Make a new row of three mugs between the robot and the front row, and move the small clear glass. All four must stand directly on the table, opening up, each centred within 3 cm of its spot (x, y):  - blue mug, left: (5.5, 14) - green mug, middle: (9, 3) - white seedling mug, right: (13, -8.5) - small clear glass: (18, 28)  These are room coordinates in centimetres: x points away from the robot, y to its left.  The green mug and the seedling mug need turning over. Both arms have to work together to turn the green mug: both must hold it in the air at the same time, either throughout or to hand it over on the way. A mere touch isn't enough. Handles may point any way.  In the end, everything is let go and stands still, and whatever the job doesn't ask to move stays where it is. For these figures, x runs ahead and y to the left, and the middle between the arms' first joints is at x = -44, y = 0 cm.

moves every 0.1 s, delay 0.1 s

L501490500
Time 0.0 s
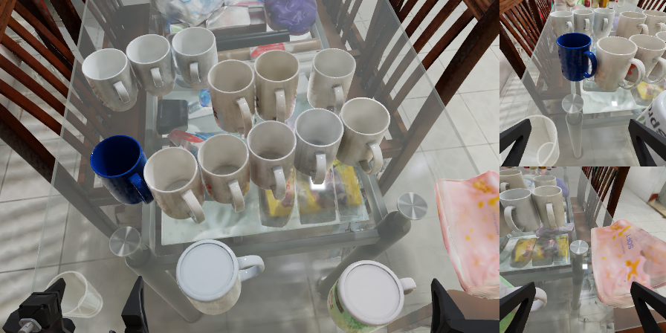C559 R569619278504540592600498497099e575613158 L449619280498538592600499502099e439614160

R498500501 L501482499
R498500501 L513473498497505501500
L525471498493509502500
L543480498489515502500
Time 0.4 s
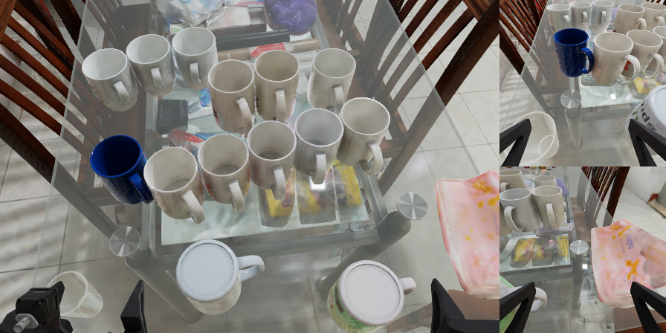C559 R569619278504540592600498497099e575613158 L451616278501547589600499499099e439614161

L554492497485520503500
L554500495484520503500
L550501496485518503500
L533500499491511502500
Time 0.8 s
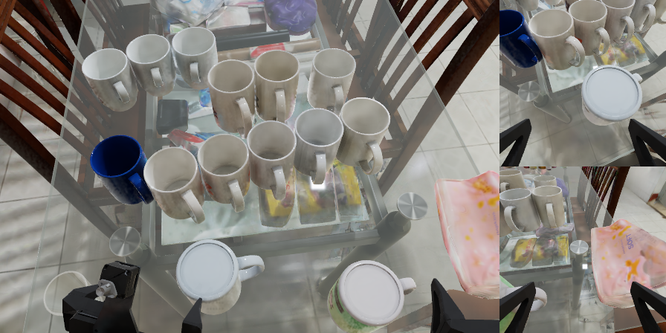C559 R569619278504540592600498497099e575613158 L471615275519567572596501473099e439614171

L520499501496506500500
L508504499496503500500
L505503500
L503501502
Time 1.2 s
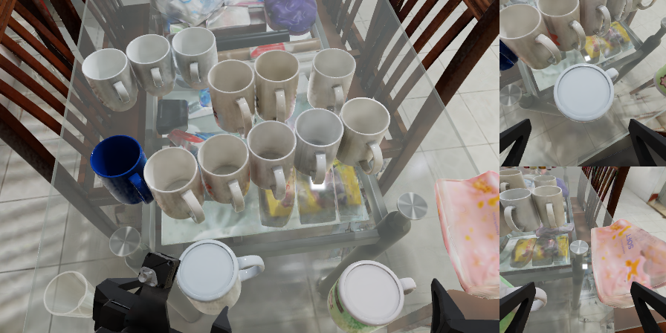C559 R569619278504540592600498497099e575613158 L478615274524571566594501465099e439614176

L503502501
L502502501
L502501501
hold
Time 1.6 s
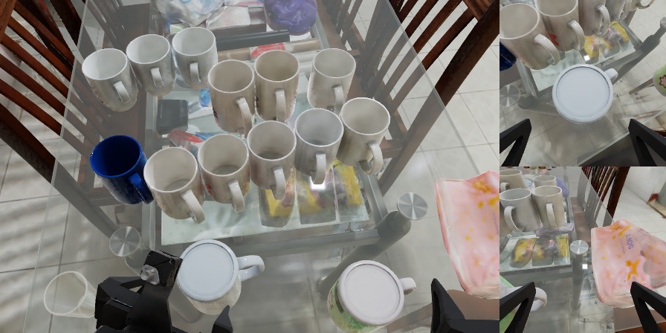C559 R569619278504540592600498497099e575613158 L478615275524572565594500465099e439613176

hold
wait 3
L502506505
L504511510
L507523518
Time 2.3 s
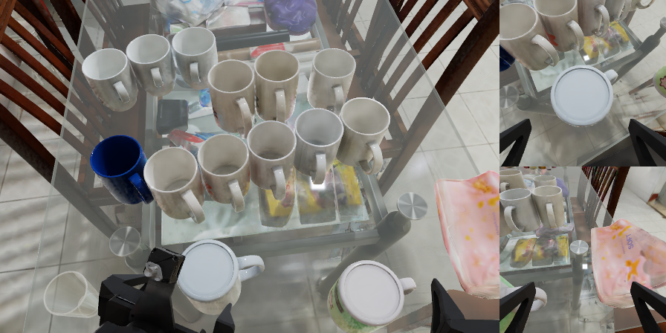C559 R569619278504540592600498497099e575613158 L479616276525572565594500465099e440613177

L509530523
L507531520
L504525515
L501516509
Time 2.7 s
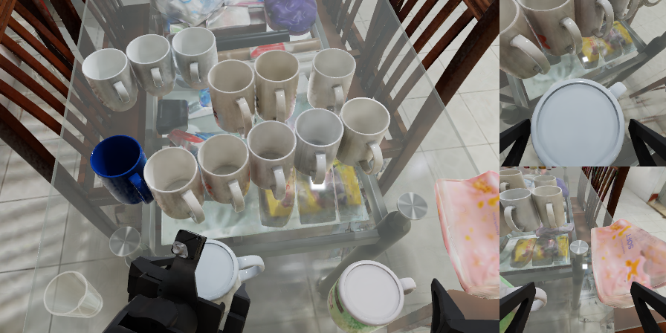C559 R569619278504540592600498497099e575613158 L483625284526571565593499465099e442613182

L501510506
L500505502
hold
L499500501501499501460
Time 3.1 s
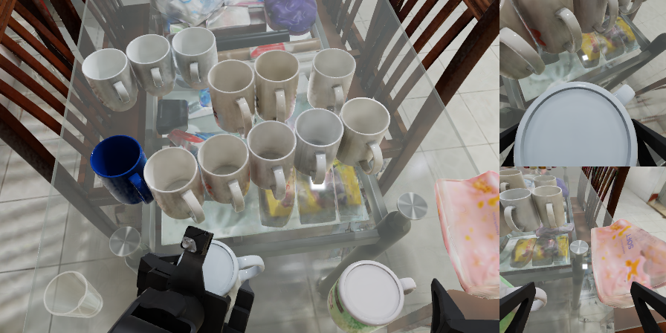C559 R569619278504540592600498497099e575613158 L484629285525572564593499465099e443613184

L498500501501499501460
L499500500501500501460
L499500500500500500460
L499500500500500500460
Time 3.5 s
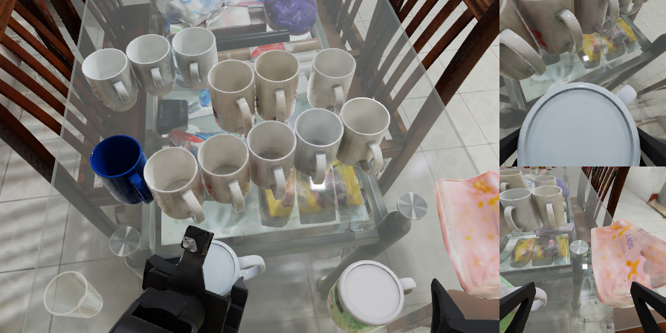C559 R569619278504540592600498497099e575613158 L483629286525572565594499465083e443613184

L499500500500500500460
R498498500500499502500 L499490500
R495497501500498504500 L499481500
R485489505501493511500 L501466503502501493490
